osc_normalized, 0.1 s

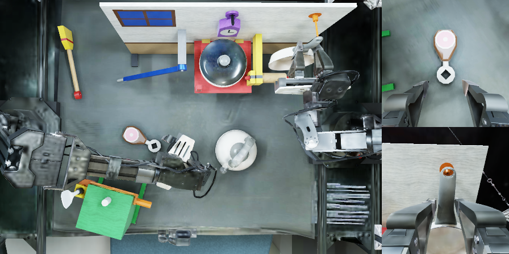R 200 -272 253, 100 2 -9, 2 -100 2, 25. L -49 76 44, 22 43 -88, 89 -45 0, 60. Camera 1 2 868, 2 -2 -100, 1 -100 2

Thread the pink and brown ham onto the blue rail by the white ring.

[0.009, 0.001, -0.003, 0.000, 0.000, 0.000, 1.00, 0.004, 0.010, -0.023, 0.000, 0.000, 0.000, -0.87]
